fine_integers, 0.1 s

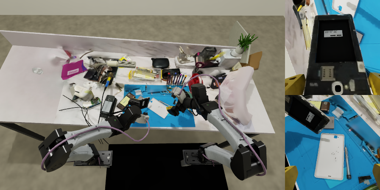R 277 -138 157, 41 65 -64, 85 -52 1, 94. L 255 76 125, 75 -25 -61, -57 22 -79, 77. Camera -111 46 962, 47 -2 -88, -1 -100 1
27748,-13764,15682,-22005,-12367,-10372,9369,25541,7650,12529,-13940,19852,-9537,7681

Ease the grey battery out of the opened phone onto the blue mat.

27354,-14223,15183,-22450,-12393,-9771,9433,24188,7054,13586,-15455,21562,-11173,3543
